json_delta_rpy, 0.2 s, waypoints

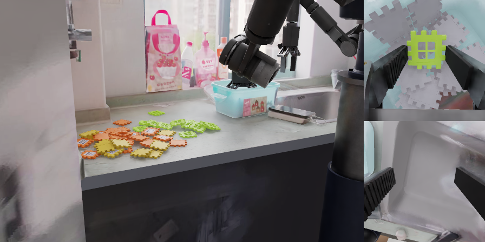R 466 -414 138, -1 4 -100, -4 -100 -4, 75. L 533 -159 44, 32 -40 -86, -76 -65 2, 54. Camera -306 1113 409, 65 -71 -29, -74 -67 0

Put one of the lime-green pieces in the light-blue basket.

{"right": {"position": {"x": -0.1, "y": 0.1, "z": -0.1}}, "left": {"position": {"x": -2.3, "y": 0.1, "z": -2.2}, "rotation": {"roll": -0.1, "pitch": -0.1, "yaw": 0.3}, "grip": 0.51}}
